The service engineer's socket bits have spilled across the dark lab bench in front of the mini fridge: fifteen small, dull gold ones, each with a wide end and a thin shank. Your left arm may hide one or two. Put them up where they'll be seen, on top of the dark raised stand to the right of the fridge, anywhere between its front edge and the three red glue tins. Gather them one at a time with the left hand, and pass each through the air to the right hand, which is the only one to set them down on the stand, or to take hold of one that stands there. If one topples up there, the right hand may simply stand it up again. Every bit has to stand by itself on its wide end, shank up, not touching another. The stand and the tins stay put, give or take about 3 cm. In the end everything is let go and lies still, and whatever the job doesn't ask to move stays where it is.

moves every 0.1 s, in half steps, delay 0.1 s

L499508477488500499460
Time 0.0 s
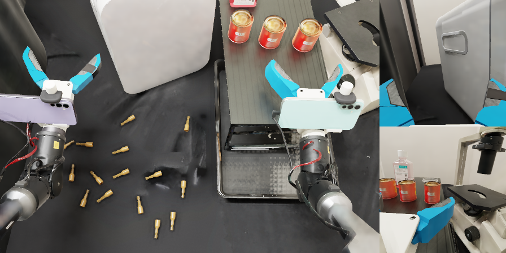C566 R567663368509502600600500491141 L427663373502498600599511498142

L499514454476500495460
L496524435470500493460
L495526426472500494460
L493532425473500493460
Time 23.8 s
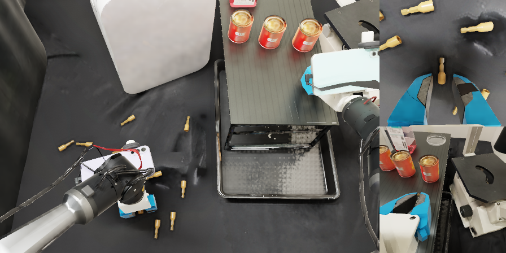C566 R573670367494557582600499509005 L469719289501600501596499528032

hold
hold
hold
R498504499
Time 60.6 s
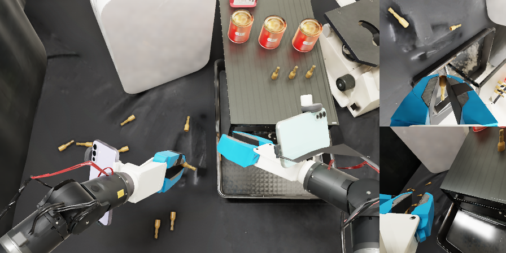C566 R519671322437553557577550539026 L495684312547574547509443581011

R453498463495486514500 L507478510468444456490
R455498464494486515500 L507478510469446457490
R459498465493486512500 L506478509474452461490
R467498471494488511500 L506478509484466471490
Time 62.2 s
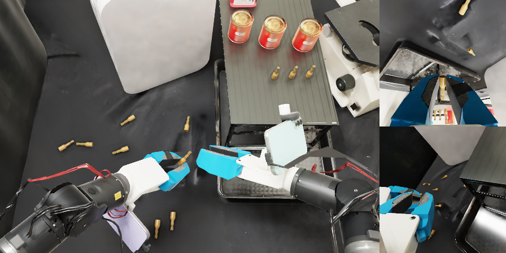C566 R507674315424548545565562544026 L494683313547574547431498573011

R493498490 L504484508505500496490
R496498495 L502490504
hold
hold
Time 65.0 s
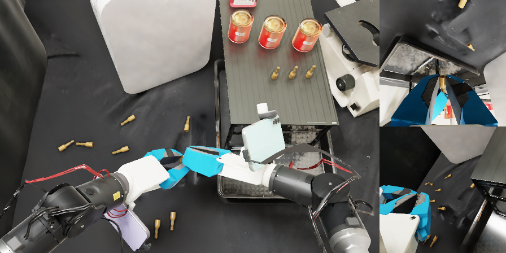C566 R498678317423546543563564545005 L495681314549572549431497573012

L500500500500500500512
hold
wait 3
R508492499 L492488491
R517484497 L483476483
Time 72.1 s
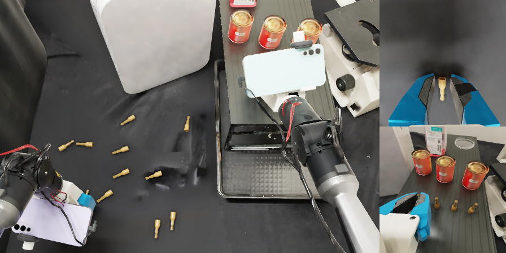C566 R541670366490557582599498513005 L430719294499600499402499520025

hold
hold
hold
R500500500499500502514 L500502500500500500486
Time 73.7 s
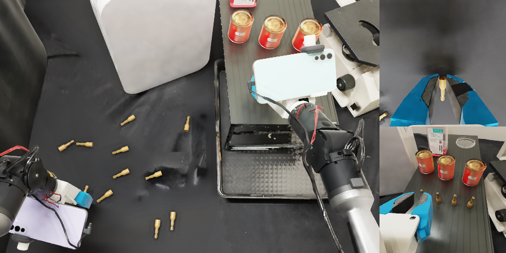C566 R542666360484557580599505516020 L432713296503600506403502525011

R469492445493484520500 L557444507521520481490
R468496449495486516500 L561446508517518483490
R468496449495486516500 L569446511516518485490
R468494452494486515500 L572444514516516485490
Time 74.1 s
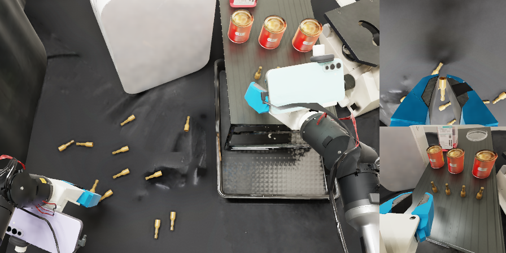C566 R538666352472558576596516523026 L440705298514598517407507536011

R465494447494486515500 L578442515518516486490
R460496443495486516500 L581442515519516484490
R464496451496488515500 L566452512515512486490
R461498449495486516500 L567452517517510487490
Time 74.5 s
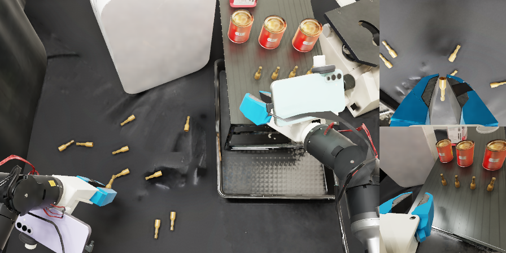C566 R534666345463558572593524528026 L451698300522595522412510546011

R457498443494486518500 L573448526520510487490
R450500436493484520500 L579444531524510485490
R447500431493484520500 L579442531525510486490
R444500431493482520500 L580444529526510485490
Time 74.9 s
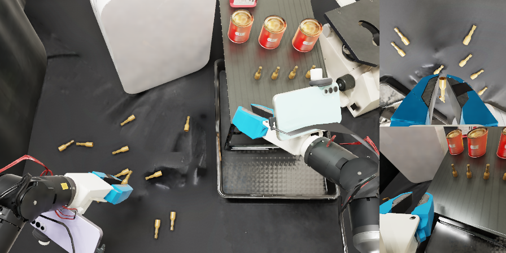C566 R529668337454558568589533532026 L462693302529592528416510553011

R443502433493482520500 L579444531526510485490
R442502434492482521500 L577446534527510487490
R443502436492482521500 L577446534527510487490
R440502436492482521500 L577450537528510486490
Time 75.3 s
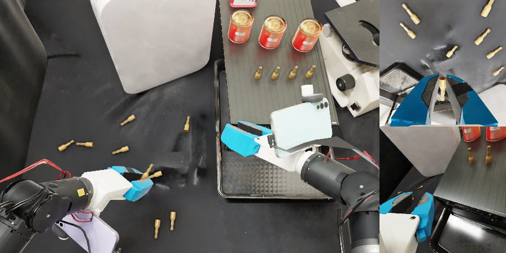C566 R522670327444556561583542536026 L474687305537586536420509560011

R442500440492482521500 L573456536528510486490
R453496456495486516500 L556466529523508489490
R457494461495486516500 L547478524519508491490
R461494466495486516500 L541486523518508493490
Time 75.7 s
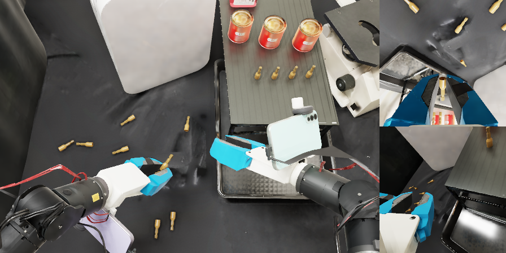C566 R516672321436554555577551539026 L485682309544578544424506565011

R461494466495486516500 L539488521518508493490
R465494469496488515500 L536486519519508494490
R471496476496490512500 L528486516516506495490
R474496481496490512500 L524488515514504495490
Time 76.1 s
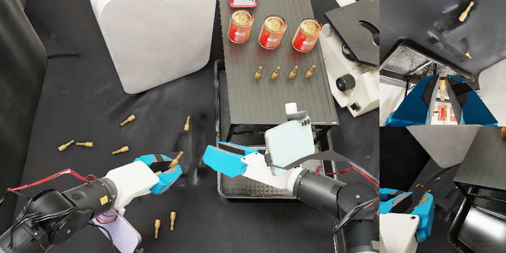C566 R511673317431551551572555542026 L490681311548573548427503569011

R473496483493490512500 L521490515515504494490
R471498481492490514500 L521492515515504494490
R471498481492490514500 L523492517516506495490
R471498481495488514500 L523490517516506495490
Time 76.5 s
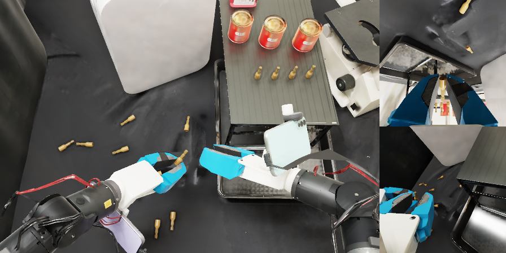C566 R509674316428550548569559542026 L492682312551569551429500570011

R476496482496490512500 L518488513514506495490
R481494486497492510500 L513488510510504497490
R484492488497494508500 L508488506507502498490
R487490490498496506500 L508488506
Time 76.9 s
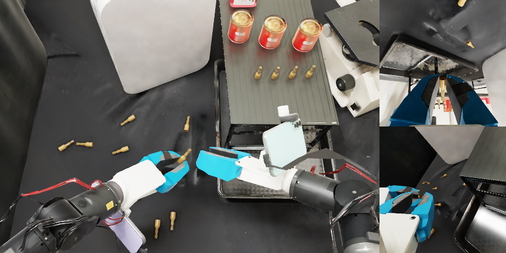C566 R507674315425549545566561543026 L494682314553566554431496572011

R487490490498496506500 L506488505
R489490492498496506500 L506488505
R489492492498496506500 L506490505
R492494494 L505492504
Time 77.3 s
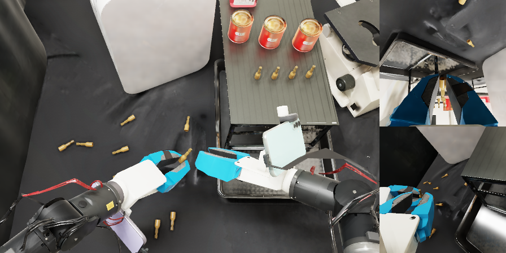C566 R507674314424548544565562544026 L495682314553565554431497572011

R497496498 L503494502
L502496501
hold
hold
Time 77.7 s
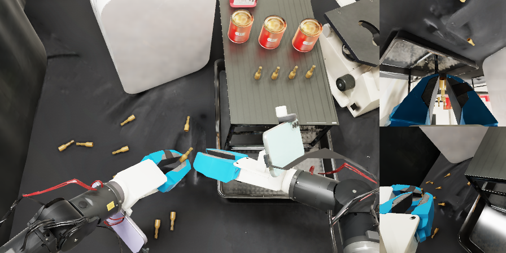C566 R506673313423547543563564544026 L495681314554565554431497572011

hold
R483508513
R465514521
R461518526
R467518528
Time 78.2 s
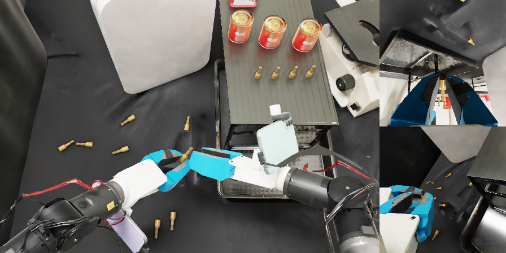C566 R502675315422547542563564544026 L495681314554564555431497572011

R482514521501504498494
R493508512501504498494
R500504507
R500504503
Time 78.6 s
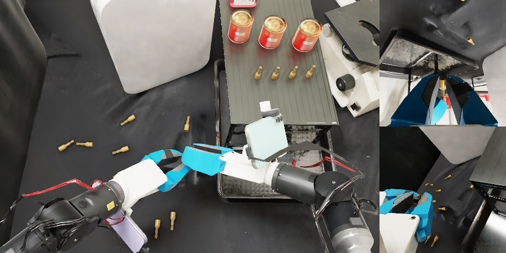C566 R499676317423546543563564544021 L495681314554564555431497572011

R500504503
R502504501
R502504501501500498494
R500504500500500500494
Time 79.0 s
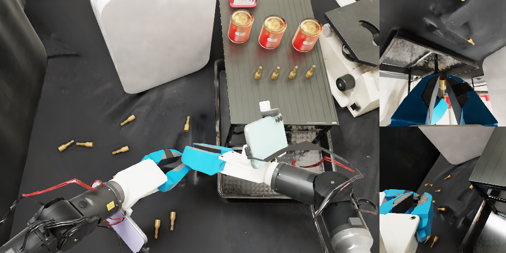C566 R499676318423547544563564543019 L495681314554564555431497572011

hold
hold
hold
hold
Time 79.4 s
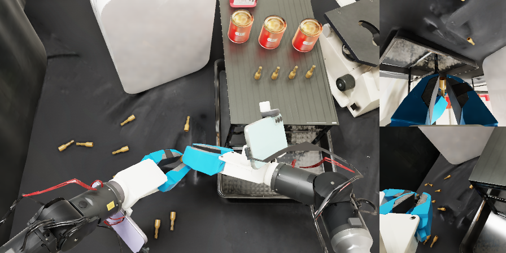C566 R499677318423547544563564544015 L495681314554564555431497572011

R500500500500500500484
R500500500500500500484
R502502501500500500494
R502502501500500500495
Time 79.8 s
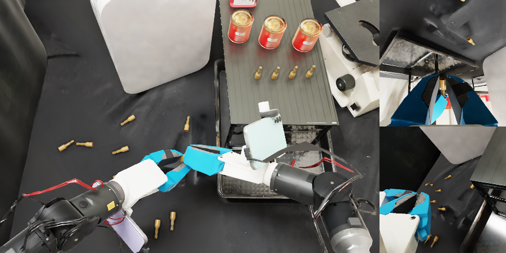C566 R498676317423546543563564544005 L495681314554565554431497572011

R502500501500500500495
L499500502500500500516
L499500502500500500516
L497500500500500500512
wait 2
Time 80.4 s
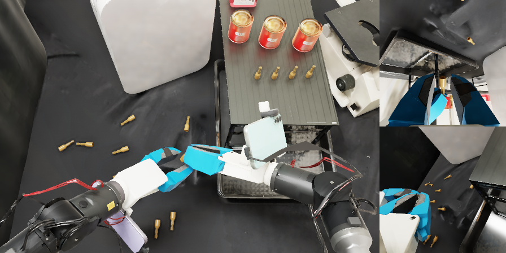C566 R499677318423547543563564544005 L495681314554564554431496572025

hold
hold
R508490499 L488490489
R517482497 L480478480
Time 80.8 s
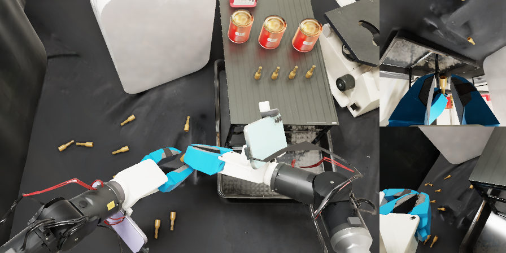C566 R499677318423547543563564544005 L495681314554564554431496572025

R523470512506506492495 L463480473492500511500
R525460526512512484495 L451488469482500521500
R532454544517516477495 L437504471477500528500
R540456557518518476495 L427518474479500529500
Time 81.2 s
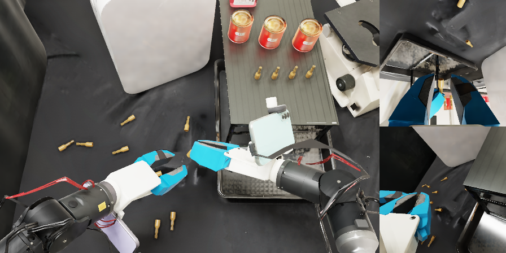C566 R503674320427549547568560543005 L491677311551570551431497572025

R544462562517518477495 L423534476481502529500
R545466563515518479495 L427542474481502526500
R544468565517516480495 L432544474481502523500
R544472568514516481495 L433544476482502521500
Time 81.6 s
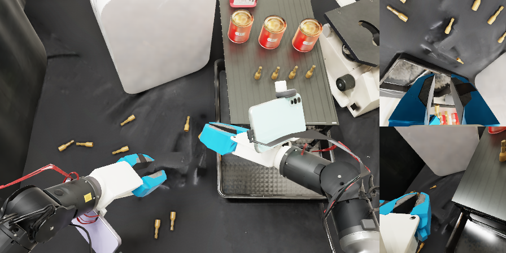C566 R509668329437554557578548541005 L479680308540580544431494572025

R543478569514514481495 L434546478482502521500
R545480571511516481495 L435548480483502520500
R545482571511516481495 L437550481481502519500
R545482571513516480495 L438552479481502519500
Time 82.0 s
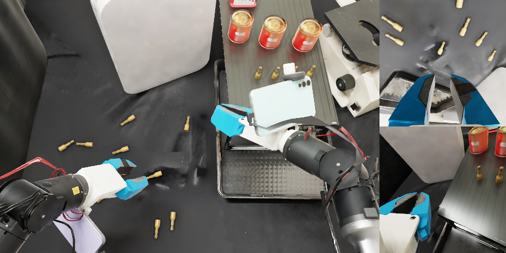C566 R516666339447556564585537538005 L468686307531587538432493573025

R546482572514516481495 L438558476479502519500
R545484573514516481495 L439562475477502521500
R544484575515516479495 L439566475476502522500
R541484573514516478495 L442566474477502521500
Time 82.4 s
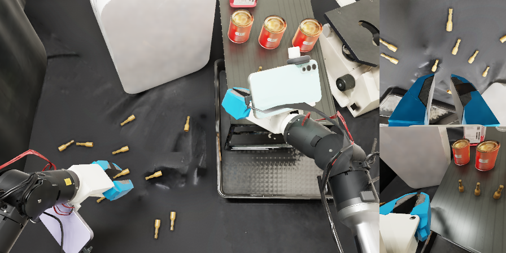C566 R523665349459558570591525533005 L460692306524592531432493573025

R530484554512512484495 L452552477483502517500
R523484549512510484495 L458546479484502518500
R518486546514510485495 L461544479483502517500
R517486545514510485495 L463544480483502517500
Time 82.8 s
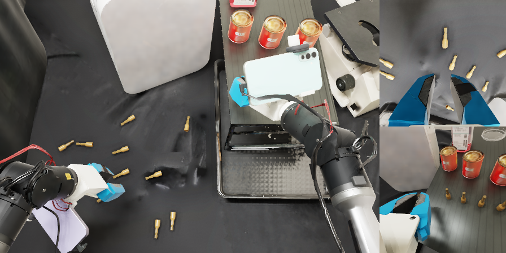C566 R528666356469560574595515528005 L454698305518595525434493574025

R516484542514510488495 L465540479484502515500
R511480533513508490495 L473530483488500513500
R506478529512506491495 L476528482488500513500
R501478526512506491495 L479526482488500513500
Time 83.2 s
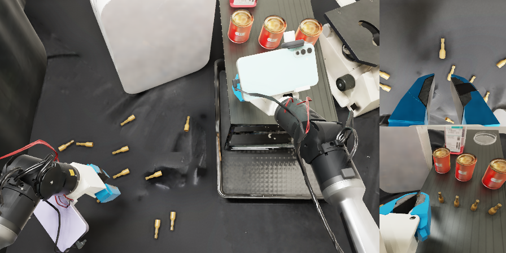C566 R530668361476560576597508524005 L451703304512597520434493575025

R500480527512506491495 L480528483485500514500
R498482526512506491495 L484526485486502512500
R498482526514504491495 L484524485486502512500
R496478522513502492495 L486520485489502512500
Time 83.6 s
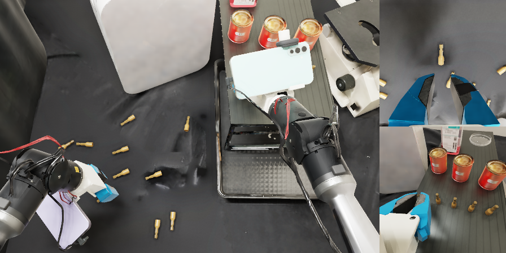C566 R531669363483561578598502520005 L449706304508598516434493575025

R494476518512500497495 L487514483491500508500
R493478512508498499495 L489510484492500507500
R492478511507498500495 L489508484494500505500
R492478511507498500495 L491508486494500505500
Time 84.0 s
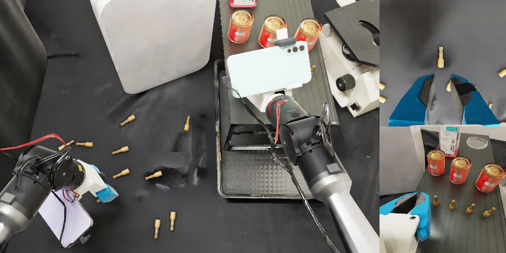C566 R532669364485559579598500519005 L449707304506599514434493575025

R493478510507498500495 L491508486494500505500
R493480510507498500495 L491506488494502505500
R495484506507498500495 L495504494
R496488505 L497502498
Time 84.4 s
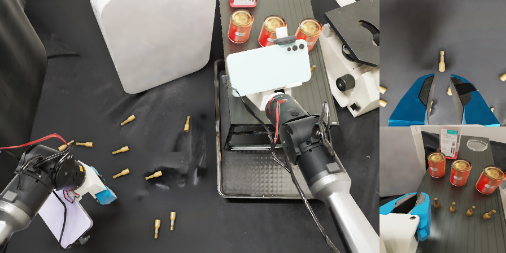C566 R531667365484558580598500519005 L448708302504599512435494575025

R499494502
hold
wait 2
R501508498 L500516503496500502500
R501512498 L502530504492500504500
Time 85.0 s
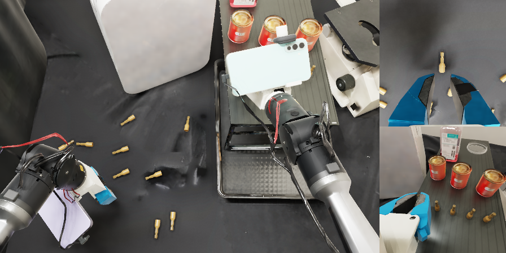C566 R530666366484556581598500519005 L448708302503599511435494576025

R501516498 L502536507489500504500
R501516498 L504532511492500504500
R500514500 L506526512494498501500
R500512500 L506522512497498500500
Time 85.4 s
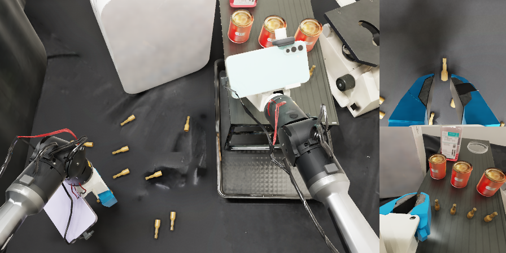C566 R530668366484556581598499520005 L447714301500600503436498576025

R500512500 L505518514
R500514500 L505516514500498500500
R501516498 L506516512
R500516500 L504518511500498500500
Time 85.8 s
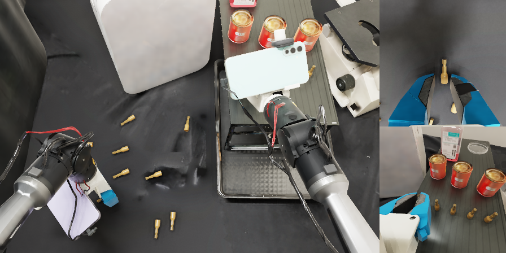C566 R530668366484556582598499520005 L447717301499600500436499577025

R500514500 L504512511
R500512500 L503506510
R501512498 L504502508
R501512498 L504502508
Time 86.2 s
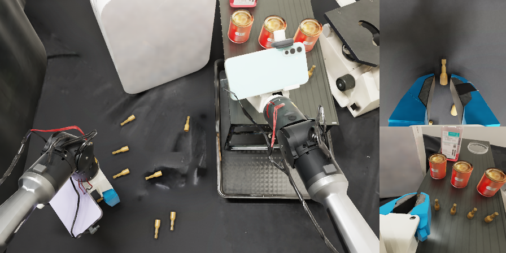C566 R530668366484555582598499520005 L448719302499600499436500576025

R501510498 L504502508
R502506501 L501502508
R502504501 L502502507
hold
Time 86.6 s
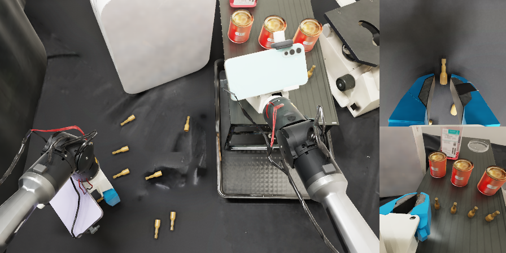C566 R530669366484556581598499520005 L448719302499600500435499576025

hold
hold
hold
hold
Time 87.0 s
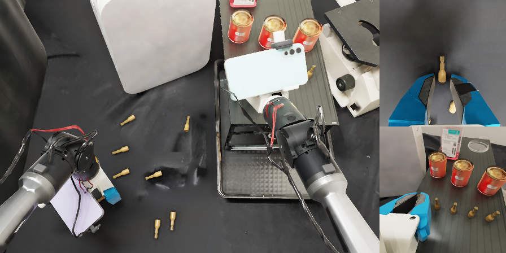C566 R530669366484556581598499520005 L448719303499600501435499576025

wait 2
R498502499498500499514 L498502499499500502486
R498502499498500499514 L498502499500500500486
R500502500498500499510 L500502500500500500487
L502500501500500500494
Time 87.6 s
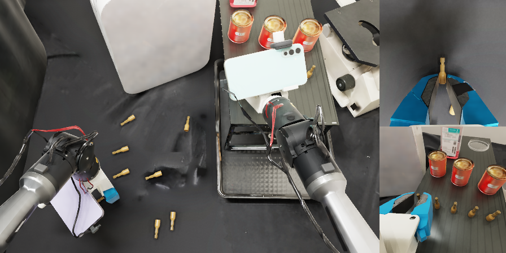C566 R530670366484557581598499520017 L448719303499600500435499576012

R500494500
R500492500
R500494500
R503482482 L502482501
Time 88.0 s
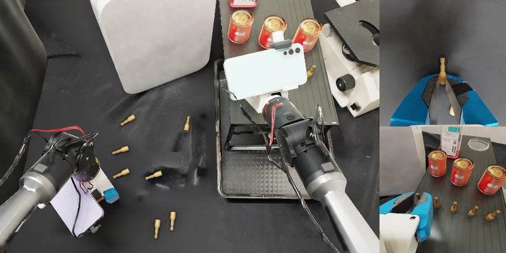C566 R530670366484557581598499520018 L448719303499600500435499576011

R507468468 L502464501
R509470454497498508500 L507448500509510492490
R508476449494494515500 L513438500517518483490
R499486447493490520509 L530428500524526478490
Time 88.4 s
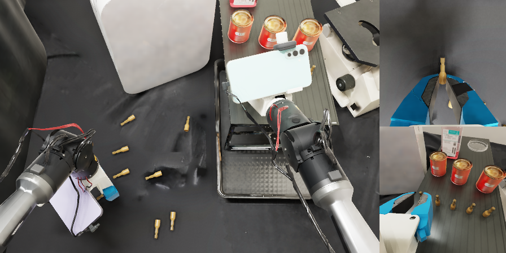C566 R531667361483557580598500521018 L449715304501600504437497577011

R494490448492488521509 L546426499525528476490
R491492461494490515500 L541444498519520481490
R489494464495490514500 L547446500520518483490
R487496463496492515500 L556444502520518483490
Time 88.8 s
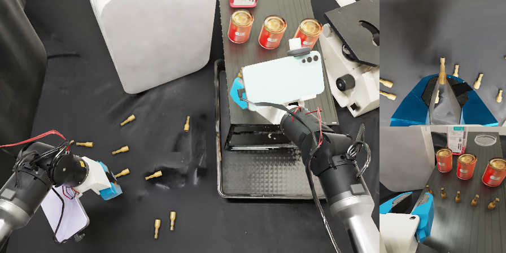C566 R530665355473559576596511526026 L454705305512598515447493585011

R489496462498492513500 L562442504521518481490
R489498462496492512500 L570440510524520481490
R489498462496492512500 L576436514527520480490
R487500463496494512500 L577434517529518481490
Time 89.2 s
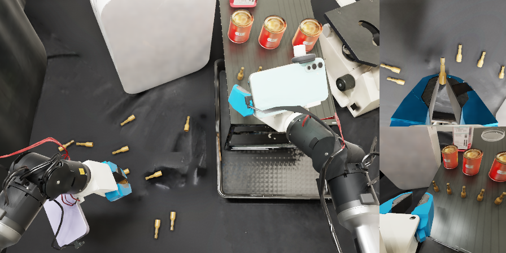C566 R529665350466558574594517530026 L462698305521595523455489589011

R484502461496494512500 L580432519529518481490
R484502458495494514500 L583430522531518481490
R486500462496494512500 L576434522529516481490
R482500457495492514500 L576436522530516483490
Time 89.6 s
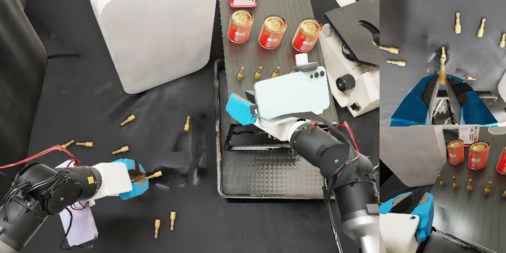C566 R527665345460558571592523532026 L474690306531589533464479591011

R479502455495492514500 L577440524533516482490
R475504449494490515500 L580444527539518481490
R474506448494490515500 L577450530541518481490
R474506448494490515500 L568466533544518481490
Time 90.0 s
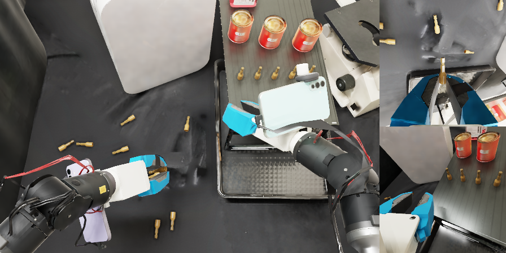C566 R524666338453557568589530535026 L487684309542580543472467590011

R472504447494490515500 L561476535546518482490
R472506447493490517500 L540478527559544511490
R471506449493490517500 L521476518572568541490
R468506449493490517500 L510472513582586563490
